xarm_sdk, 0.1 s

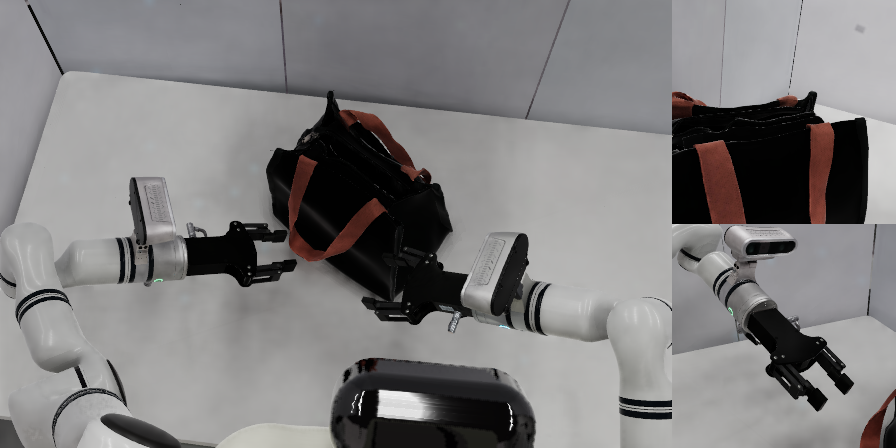R 320 36 213, 25 83 -49, 95 -30 -3, 60. L 369 181 161, 32 -87 -37, -91 -39 13, 42. Camera -85 54 1224, 43 5 -90, 11 -99 0
right.set_servo_cartesian([319.7, 36.3, 212.7, -176.5, -60.4, 69.6])
right.set_gripper_position(850)
left.set_servo_cartesian([368.8, 181.0, 161.2, 160.3, -67.2, -48.6])
left.set_gripper_position(596)

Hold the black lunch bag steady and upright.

right.set_servo_cartesian([335.8, 48.3, 228.4, -186.5, -56.3, 77.4])
left.set_servo_cartesian([392.5, 199.0, 168.4, 166.4, -65.8, -51.8])
left.set_gripper_position(601)
